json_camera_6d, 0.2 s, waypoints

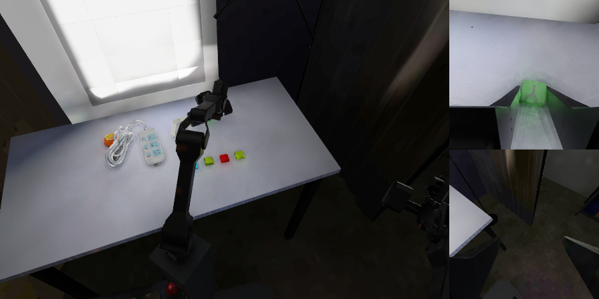R 475 133 651, 44 -7 90, 82 43 -36, 86. L -80 -148 1202, -28 3 96, 89 -36 28, 28. Camera 864, 0 -63 -78
{"right": {"position": [0.475, 0.133, 0.651], "rotation": [0.362, -0.898, -0.249, 0.824, 0.433, -0.364], "gripper": 0.086}, "left": {"position": [-0.080, -0.148, 1.202], "rotation": [-0.350, -0.934, -0.070, 0.893, -0.356, 0.277], "gripper": 0.028}}

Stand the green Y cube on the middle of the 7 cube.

{"right": {"position": [0.475, 0.133, 0.651], "rotation": [0.361, -0.898, -0.250, 0.826, 0.433, -0.362], "gripper": 0.086}, "left": {"position": [-0.080, -0.153, 1.187], "rotation": [-0.348, -0.935, -0.068, 0.894, -0.353, 0.275], "gripper": 0.019}}
